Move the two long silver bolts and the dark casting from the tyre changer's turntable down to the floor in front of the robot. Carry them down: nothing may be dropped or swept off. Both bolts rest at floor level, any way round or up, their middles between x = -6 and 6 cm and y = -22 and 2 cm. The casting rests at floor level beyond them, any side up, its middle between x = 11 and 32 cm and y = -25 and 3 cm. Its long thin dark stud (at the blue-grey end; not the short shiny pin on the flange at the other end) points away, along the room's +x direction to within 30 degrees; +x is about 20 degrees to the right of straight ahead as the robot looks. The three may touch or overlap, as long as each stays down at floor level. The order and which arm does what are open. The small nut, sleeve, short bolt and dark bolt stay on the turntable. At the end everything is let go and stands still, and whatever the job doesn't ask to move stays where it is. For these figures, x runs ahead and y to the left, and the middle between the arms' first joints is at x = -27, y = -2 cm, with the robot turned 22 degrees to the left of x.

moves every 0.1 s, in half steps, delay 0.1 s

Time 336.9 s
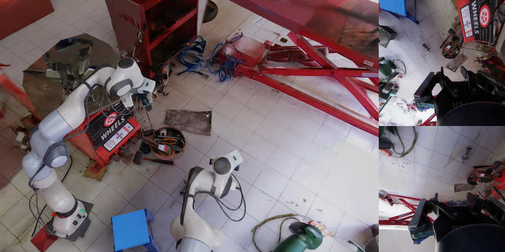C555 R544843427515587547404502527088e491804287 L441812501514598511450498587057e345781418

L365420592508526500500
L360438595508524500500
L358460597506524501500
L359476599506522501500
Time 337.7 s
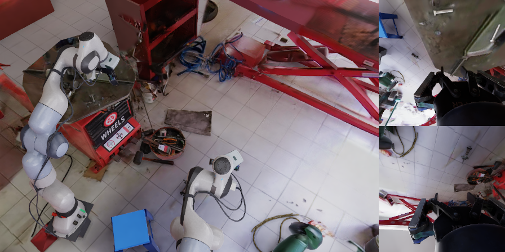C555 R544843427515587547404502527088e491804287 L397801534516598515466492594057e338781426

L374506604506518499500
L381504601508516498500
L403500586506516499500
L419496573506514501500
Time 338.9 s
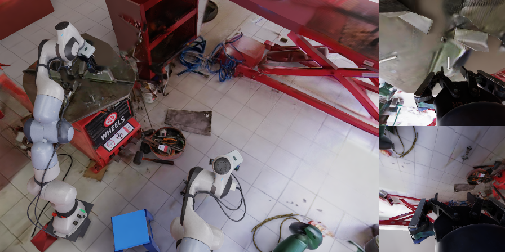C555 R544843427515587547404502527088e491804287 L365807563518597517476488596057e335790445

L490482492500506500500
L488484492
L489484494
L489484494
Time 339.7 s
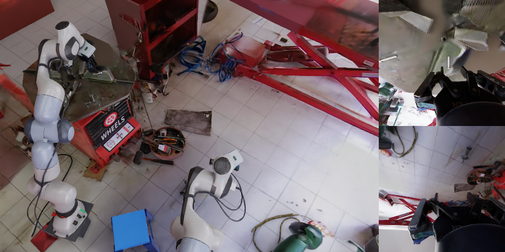C555 R544843427515587547404502527088e491804287 L365807563518597517476488596057e335791445

L487484494
L488484492
L488484492
L488484492
L488484492
L488484492
L488484492
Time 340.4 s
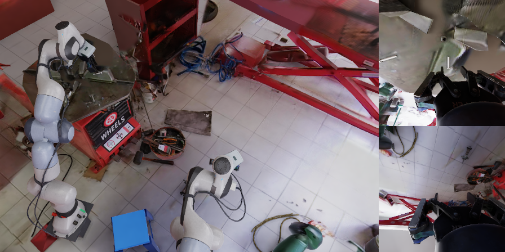C555 R544843427515587547404502527088e491804287 L365807563518597516476488596057e335791446

L489486494
L491490496
L497496496
hold
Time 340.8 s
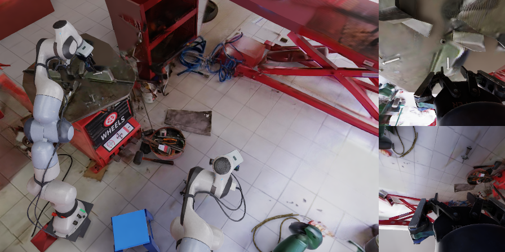C555 R544843427515587547404502527088e491804287 L363805562518597517478488597057e334791446

L504502499
L506502499
L504502499
L504502499
L504508497498500498480
L501514496495498497480
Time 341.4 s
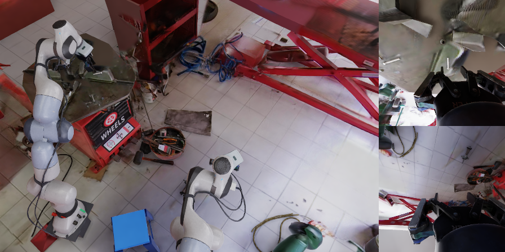C555 R544843427515587547404502527088e491804287 L363805562518597516478488597057e334791446

L501518496493498495480
L499522494491496496500
L499524494489496494500
L501522496489496494500
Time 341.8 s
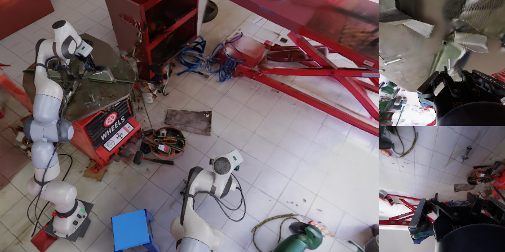C555 R544843427515587547404502527088e491804287 L363807561520597513478491597037e334791447

L502520498491496496500
L502520500491494496500
L504518499493494495500
L506518499493494497500
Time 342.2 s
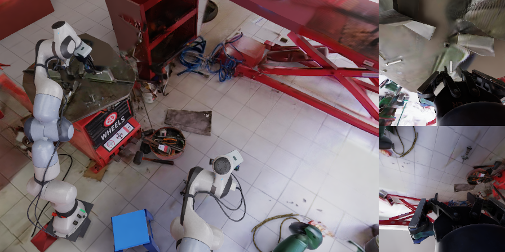C555 R544843427515587547404502527088e491804287 L362810560523597509478496597037e333792448

L506518499493494497500
L508518498493494497500
L508520498495494497500
L508520498498494498500
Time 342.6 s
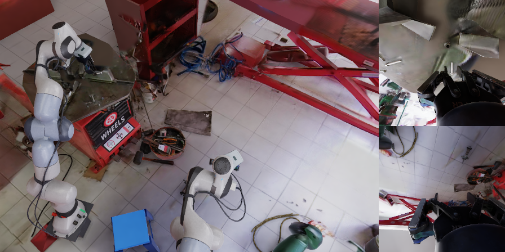C555 R544843427515587547404502527088e491804287 L363812561524597506478499597037e333793449

L508520498498494498500
L510522500498494498500
L510524500500494498500
L510522500500494498500
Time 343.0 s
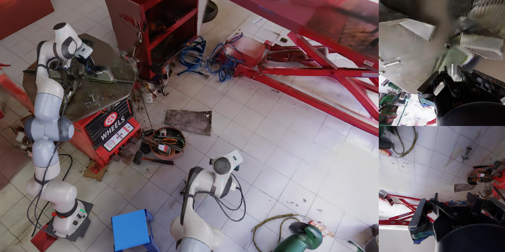C555 R544843427515587547404502527088e491804287 L363814561524597505478501597037e333793449

L512524500500494500500
L511524496
L513528495
L513534495
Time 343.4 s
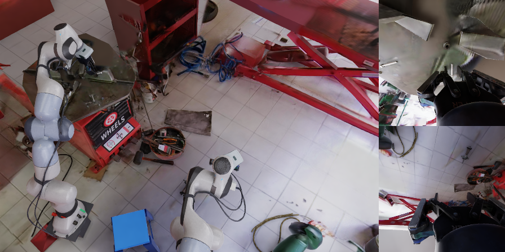C555 R544843427515587547404502527088e491804287 L363815561524597505477500597037e333793449

L500500500500500500500
hold
hold
hold
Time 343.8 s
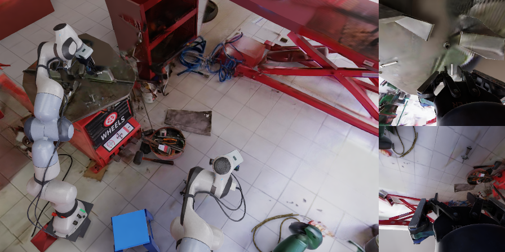C555 R544843427515587547404502527088e491804287 L363815561524597506477500597037e333793449

L500506502500500500464
L502510502500500500464
L502510502500500500464
L500500500
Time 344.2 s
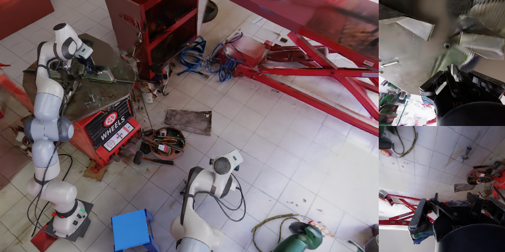C555 R544843427515587547404502527088e491804287 L363815561524597506478500597013e333793449

L500500500500500500514
L500500500500500500514
L500500500500500500514
hold
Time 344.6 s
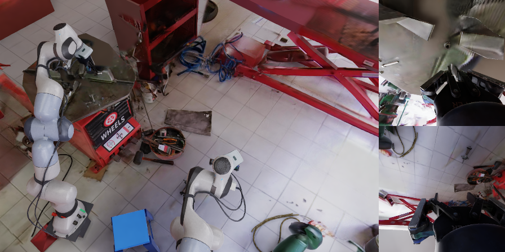C555 R544843427515587547404502527088e491804287 L363815561524597506478500597018e333793449

hold
hold
L500502500500500500480
L500502500500500500480
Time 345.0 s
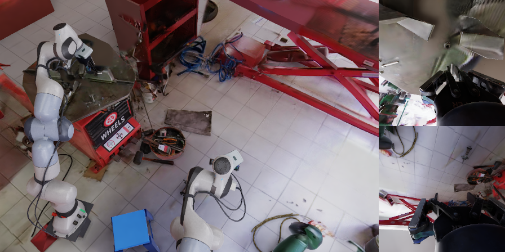C555 R544843427515587547404502527088e491804287 L363815561524597506478500597020e333793449

L500502500500500500481
L500502500500500500495
L500502500500500500495
L500502500500500500495
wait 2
L500480500506500499495
L500456500512500498495
L512418487522502496494
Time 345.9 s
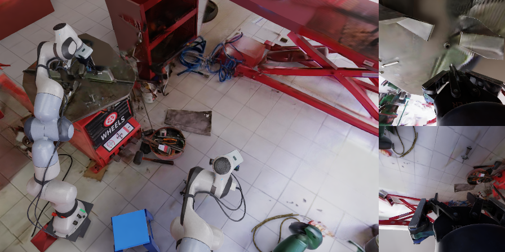C555 R544843427515587547404502527088e491804287 L363814561524597506478500598006e333792448

L523384473529502494495
L557396426522508498494
L587424383513514504495
L606466355502516510495
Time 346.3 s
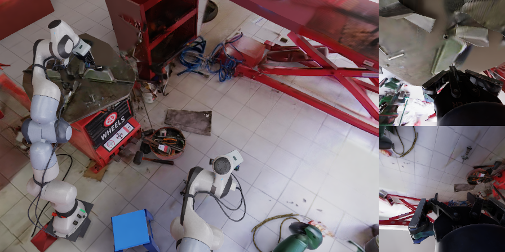C555 R544843427515587547404502527088e491804287 L368800558528595516481489598006e333789443

L611498341497516515495
L611514339493514516495
L605520339493514516494
L599522342495512517495
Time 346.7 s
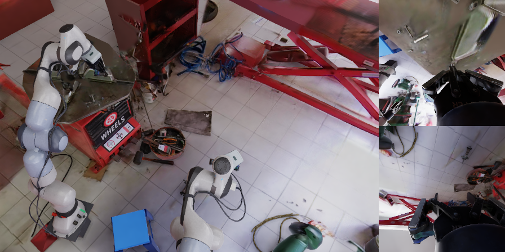C555 R544843427515587547404502527088e491804287 L388796536526596510494491599006e335782429

L595524341495512517495
L593532341495514517495
L589540344495514517495
L584556347497514517495
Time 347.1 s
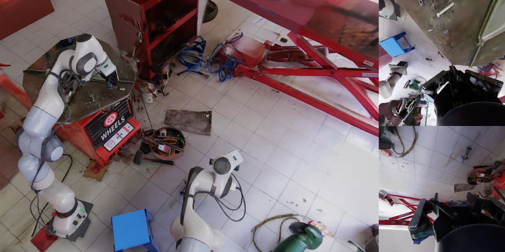C555 R544843427515587547404502527088e491804287 L407799514522597503505496600006e336779419

L583566351500514518495
L580580358501514516495
L579588364505514513495
L573602373506516511495
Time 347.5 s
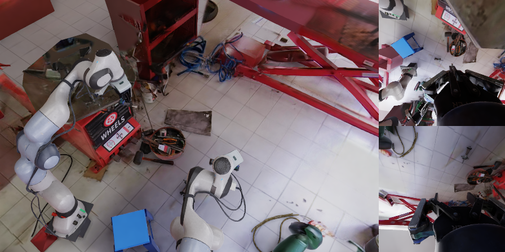C555 R544843427515587547404502527088e491804287 L424808492516599496517502599006e336778412

L568614379508516511495
L561626386508516509495
L556632391510514508495
L551640398509514506495
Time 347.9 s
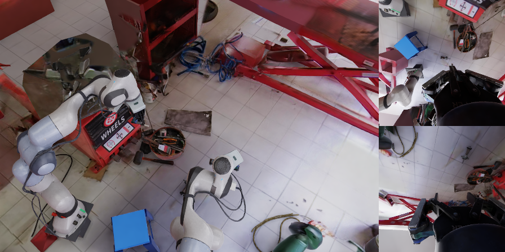C555 R544843427515587547404502527088e491804287 L439824473513599492528504596006e337777408

L546644403511514504495
L545648408511516504495
L545650410511516502495
L548652411511516502495
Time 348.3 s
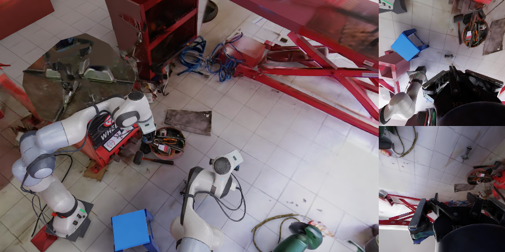C555 R544843427515587547404502527088e491804287 L450846458511599491538504592006e338777406

L554652414509516502495
L559654415509518502494
L561654417509518502495
L563656418509518502495
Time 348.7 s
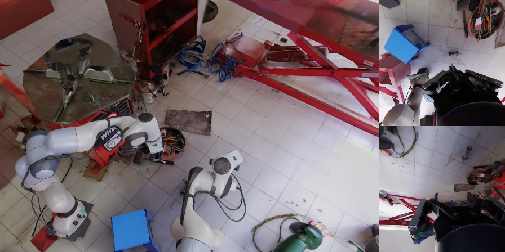C555 R544843427515587547404502527088e491804287 L460868444511599490547504588006e344778407

L565656418511518502495
L565656418511518502495
L563658418509520502495
L560660423508518500495
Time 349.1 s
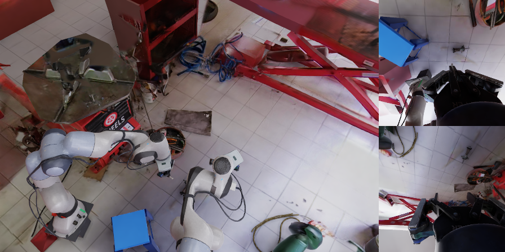C555 R544843427515587547404502527088e491804287 L470892432509599490555503583006e355783412

L559664427508518500495
L559666435508516500495
L557668440506514501495
L555672448506512499494
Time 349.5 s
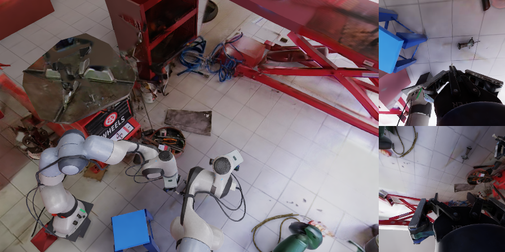C555 R544843427515587547404502527088e491804287 L477917421508599490563503578006e370792417

L552678455508512498495
L546682462508510498495
L540684466508510498495
L533672473507508496495
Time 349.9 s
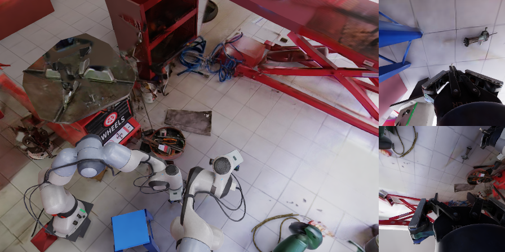C555 R544843427515587547404502527088e491804287 L482944414507599489566504575006e385807420

L530660478507506496495
L526634485507504496495
L522610487507504496495
L520582490507504496495
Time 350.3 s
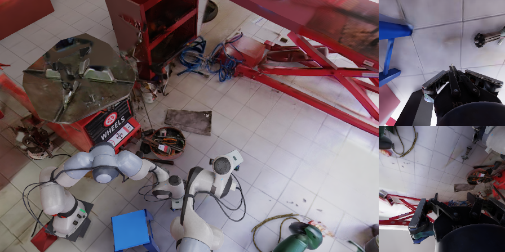C555 R544843427515587547404502527088e491804287 L484969412506599489567504574006e396824421

L518562490507504496495
L516544491507504496495
L515536491507504496495
L512526489507504495495
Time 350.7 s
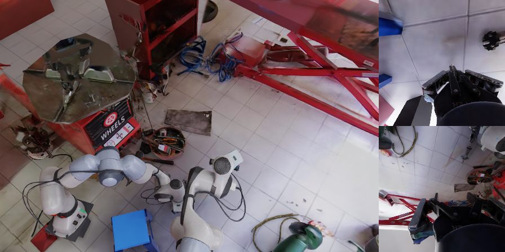C555 R544843427515587547404502527088e491804287 L485981412506599489567504574006e399834421

L512522489507504495494
L510518488507504496495
L510514488507504496495
L510510488507506496495
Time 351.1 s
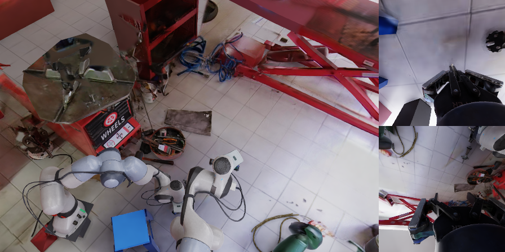C555 R544843427515587547404502527088e491804287 L485985413506599489567504574006e400837421

L509508486507506496494
L509508486507504496495
L510508488507504496495
L510506488507504496495
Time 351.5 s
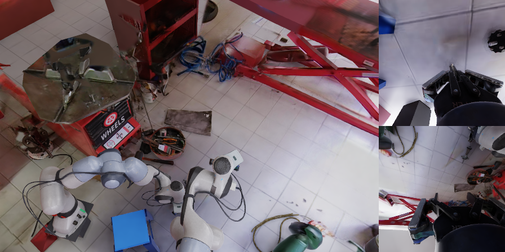C555 R544843427515587547404502527088e491804287 L485986413506599489567504574006e401839421

L508502488505504497495
L507500486505504497495
L506500487505504497495
L506500487505504497495
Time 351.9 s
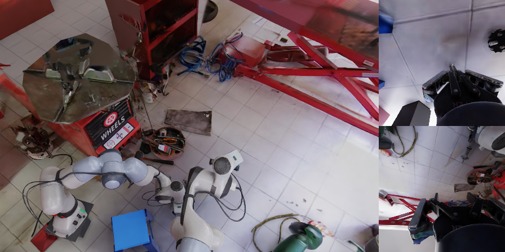C555 R544843427515587547404502527088e491804287 L486987413506599489567504574006e401839421

L506500487505504497495
L506500487505504497494
L506500487505504497495
L504500487505504497495
L502500489
L499500496
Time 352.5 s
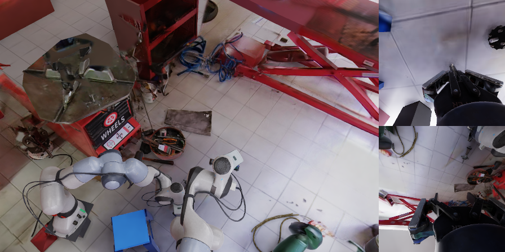C555 R544843427515587547404502527088e491804287 L487987411507599491568502573006e401839420

hold
L496500503
L496500503
L496500503
L496500503
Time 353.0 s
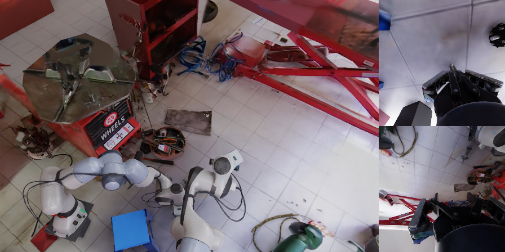C555 R544843427515587547404502527088e491804287 L487987411508599491569501573006e401839419

L496500503
L496500501
L496500501
L496500501
L496498501500500500531
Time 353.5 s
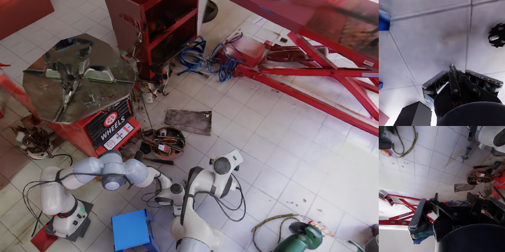C555 R544843427515587547404502527088e491804287 L487987411508599492569500573006e401839419

L496498501500500500531
L496498501500500500531
L496496499500500500518
L499494494500500500505
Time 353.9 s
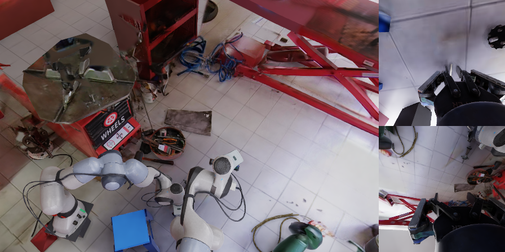C555 R544843427515587547404502527088e491804287 L486987412508599492569500573034e401839419

L499494494
L499494496
L499494496
L500494498
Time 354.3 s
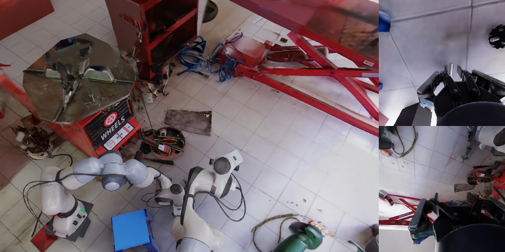C555 R544843427515587547404502527088e491804287 L487987411508599493569500573037e401839419

L500494498
L500494498
L500492498
L500494498
L500494498
L500494498
L500494498
L500494498
L500494498
L500494498
L500494498
L498494498
L498494498
L497494496
L497496496
L497496496
L497496496
L495496497
L495496497
L496496499
L498498498
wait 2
L496476501
L494454501
L491412504
L487378507
L481342508
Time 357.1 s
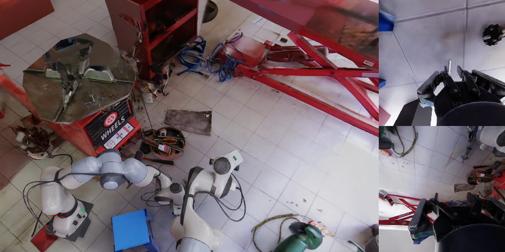C555 R544843427515587547404502527088e491804287 L488980411509599493569499572037e400834418

L475318509
L466306515497500507500
L458306516497500507500
L447310523495500505500
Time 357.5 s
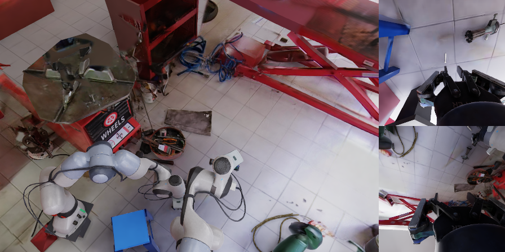C555 R544843427515587547404502527088e491804287 L488955413509599494569498572037e391816419

L442316526495502505500
L433324534495506505500
L428328539495508505500
L421332546497510505500
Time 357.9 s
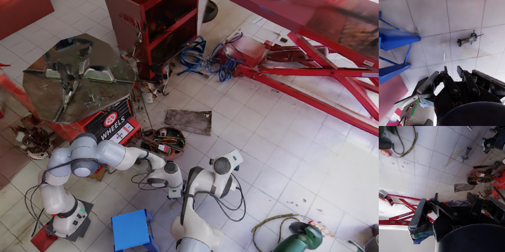C555 R544843427515587547404502527088e491804287 L481926418508600495569498572037e377798418

L418334549496510503500
L413338554496510503500
L411340554495512503500
L411342556494512501500
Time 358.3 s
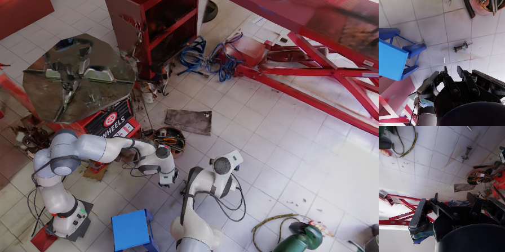C555 R544843427515587547404502527088e491804287 L470902428505600497571498570037e360785413

L413344556494512501500
L415344555496512499500
L417344555496514499500
L421342554494514499500
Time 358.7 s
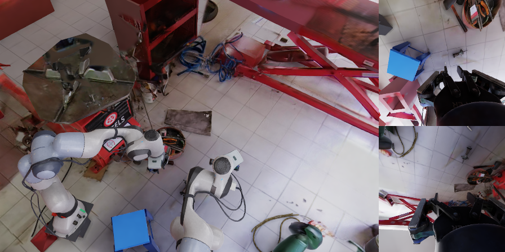C555 R544843427515587547404502527088e491804287 L456879439503600498573499568037e344778406

L423342554494514499500
L429338555491514498500
L436336556491516498500
L440336557491516498500
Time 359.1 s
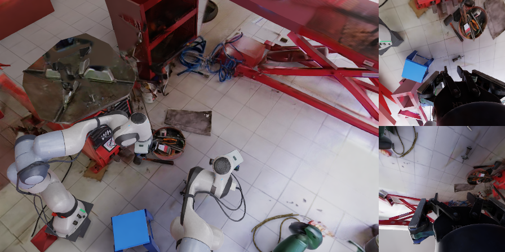C555 R544843427515587547404502527088e491804287 L441856450501600501575499566037e333776399

L442336558491516498500
L439340563491516498500
L436342568493518497500
L426352578493518497500
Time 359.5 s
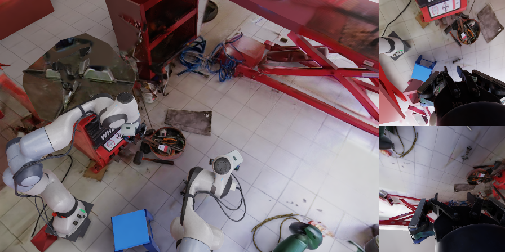C555 R544843427515587547404502527088e491804287 L428833460500600500578500563037e327776397

L419360587496518499500
L407376598498520500500
L401390605498520500500
L394410613498520500500
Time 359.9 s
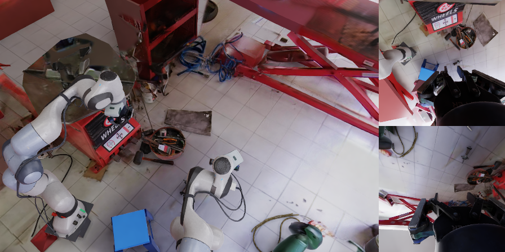C555 R544843427515587547404502527088e491804287 L413814472501600500580500560037e326776398

L391426619498520500500
L389450628498520500500
L388468632496520503500
L395488629496518503500
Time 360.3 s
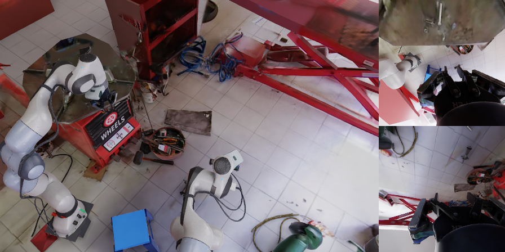C555 R544843427515587547404502527088e491804287 L392804489501600501583499556037e324776401

L402500623496518503500
L423506605496516503500
L436508590498516502500
L457506574498516502500
